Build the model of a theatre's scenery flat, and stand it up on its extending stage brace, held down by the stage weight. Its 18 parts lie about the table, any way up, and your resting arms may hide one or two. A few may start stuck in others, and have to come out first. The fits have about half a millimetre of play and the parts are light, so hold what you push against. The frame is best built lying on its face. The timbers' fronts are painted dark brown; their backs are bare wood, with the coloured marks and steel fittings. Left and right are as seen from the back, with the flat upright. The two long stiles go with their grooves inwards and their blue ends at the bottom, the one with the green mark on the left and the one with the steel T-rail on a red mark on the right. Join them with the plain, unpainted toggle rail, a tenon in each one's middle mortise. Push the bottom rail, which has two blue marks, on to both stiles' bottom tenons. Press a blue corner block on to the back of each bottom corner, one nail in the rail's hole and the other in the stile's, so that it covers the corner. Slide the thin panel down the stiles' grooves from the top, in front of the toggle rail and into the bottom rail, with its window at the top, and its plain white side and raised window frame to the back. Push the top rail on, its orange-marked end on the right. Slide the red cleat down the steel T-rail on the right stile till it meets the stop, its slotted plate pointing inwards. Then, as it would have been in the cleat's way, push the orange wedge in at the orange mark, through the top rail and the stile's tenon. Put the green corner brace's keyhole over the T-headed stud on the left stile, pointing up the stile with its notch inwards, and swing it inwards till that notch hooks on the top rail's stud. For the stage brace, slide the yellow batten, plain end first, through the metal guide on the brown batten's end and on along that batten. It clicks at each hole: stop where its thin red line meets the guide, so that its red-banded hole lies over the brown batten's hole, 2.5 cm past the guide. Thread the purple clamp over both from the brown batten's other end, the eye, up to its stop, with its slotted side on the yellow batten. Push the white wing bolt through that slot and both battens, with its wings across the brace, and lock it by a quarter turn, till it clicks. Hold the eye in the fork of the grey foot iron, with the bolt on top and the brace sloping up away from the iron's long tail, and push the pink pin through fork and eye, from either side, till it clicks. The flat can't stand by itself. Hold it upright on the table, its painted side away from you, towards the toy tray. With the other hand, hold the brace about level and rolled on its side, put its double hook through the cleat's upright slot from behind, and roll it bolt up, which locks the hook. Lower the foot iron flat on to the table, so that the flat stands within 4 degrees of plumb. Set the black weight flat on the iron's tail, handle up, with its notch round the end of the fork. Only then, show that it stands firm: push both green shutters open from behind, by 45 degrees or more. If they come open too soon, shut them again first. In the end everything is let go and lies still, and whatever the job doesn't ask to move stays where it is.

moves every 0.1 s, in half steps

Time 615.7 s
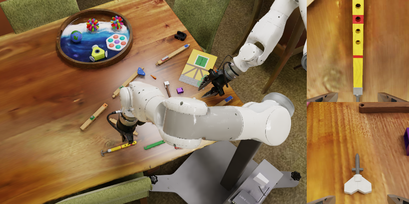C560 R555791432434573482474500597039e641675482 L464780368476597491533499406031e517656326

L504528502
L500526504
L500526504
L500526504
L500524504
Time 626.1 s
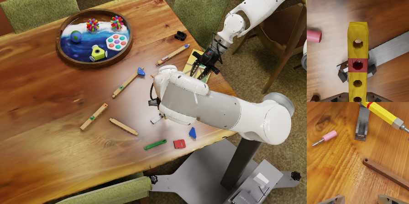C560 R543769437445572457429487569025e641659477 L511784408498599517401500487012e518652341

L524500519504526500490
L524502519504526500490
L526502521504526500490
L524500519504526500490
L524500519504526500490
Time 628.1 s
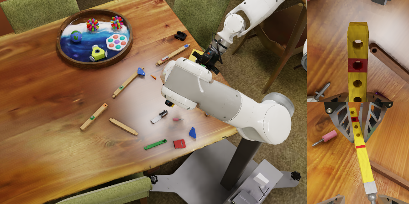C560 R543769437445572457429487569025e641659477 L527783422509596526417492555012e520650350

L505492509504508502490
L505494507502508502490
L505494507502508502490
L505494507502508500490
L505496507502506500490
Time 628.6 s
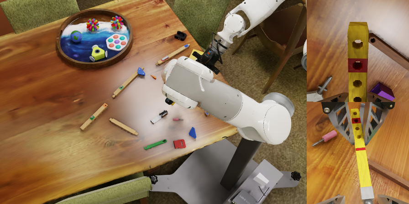C560 R543769437445572457429487569025e641659477 L529781423509596528421490561012e520649350

L503496506502504500490
L503494506502504502490
L503494506502506502490
L503496506502506500490
L503496506502506500490
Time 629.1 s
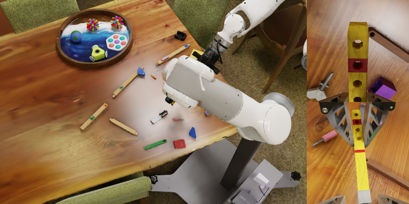C560 R543769437445572457429487569025e641659477 L529781424510595528424489564012e521648351

L501496506
L503496504502504500490
L503496504502506500490
L503496504
L503496504500504502490
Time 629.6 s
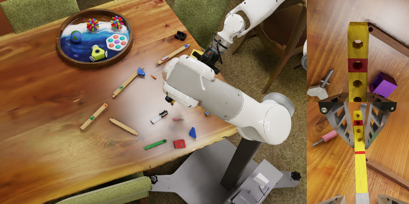C560 R543769437445572457429487569025e641659477 L530780425510595529427488567012e521648351

L503494504502506502490
L503496504
hold
hold
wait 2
R495508495
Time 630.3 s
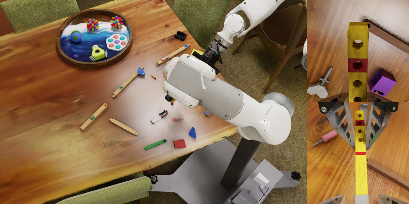C560 R543770437445572457429487569025e640659477 L530779425510595529428487568012e521648351

R489516491
R489510493
R489508495
R487510492500498502500
R489510491
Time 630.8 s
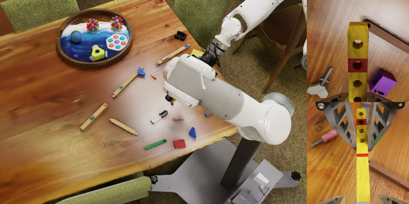C560 R542773435446572457428487569025e637661477 L530780425510595529428487568012e521648351

R489508495
R489508495
R491506495
R493504495
R492502497
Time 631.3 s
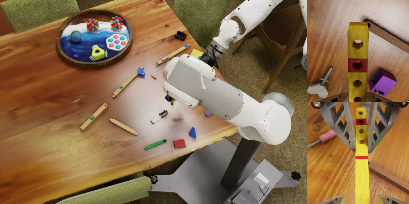C560 R540775434446572457428487568025e634663477 L530780425510595529428487568012e521648351

R495502495
R492502497
R493504495
R493504495
R493504495
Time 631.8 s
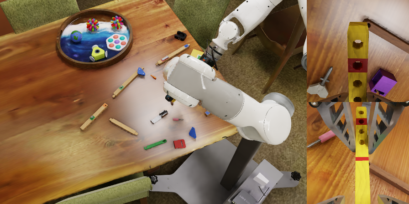C560 R539776434446572457428487568025e633664477 L530780425510595529428487568012e521648351

R492502497
R492502497
R493502495
R493502495
R495502495
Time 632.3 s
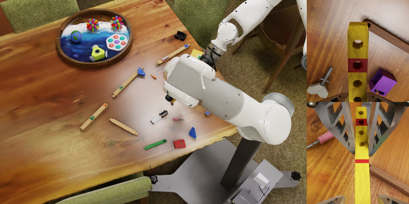C560 R538777433446572457428487568025e631664477 L530780425510595529428487568012e521648351

R494504497
R494502497
R494500497
R492500497
R495502495
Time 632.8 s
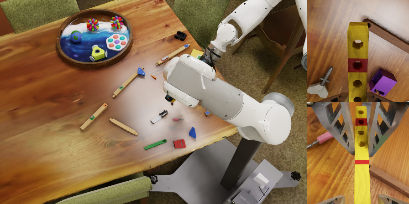C560 R538778433446572456428487568025e631665477 L530780425510595529428487568012e521648351

R494502497
R495502495
R494500497
R494500497
R494502497
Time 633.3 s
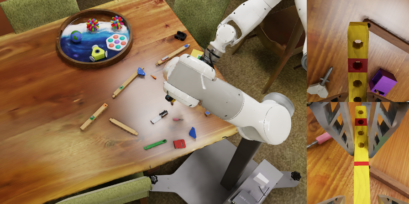C560 R537779432446572457428487568025e630666477 L530780425510595529428487568012e521648351

R495502495
R494502497
R494502497
R494502497
R494500497
